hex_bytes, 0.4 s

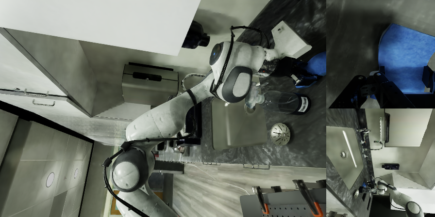R -237 545 416, 0 100 -1, -2 -1 -100, 55. Camera 555, -77 14 62, 18 98 0

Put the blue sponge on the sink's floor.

7EE8137F2800800800D5D
